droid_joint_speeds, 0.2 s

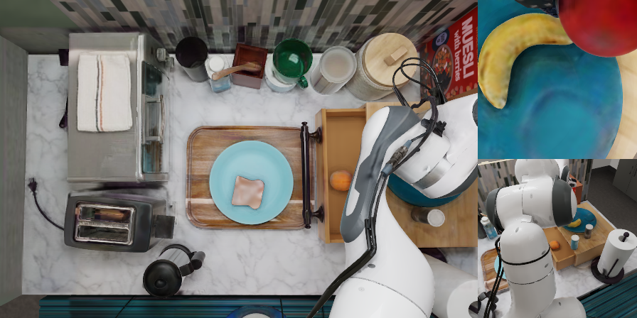R joints -9 24 -25 -96 10 117 20, 572 -329 205, -1 0 -100, 83 56 -1, 78. Camera 482 39 1088, 5 1 -100, 0 -100 -1

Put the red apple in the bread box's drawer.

[0.20, -0.14, -0.05, -0.23, 0.01, 0.10, 0.81, 0.57]
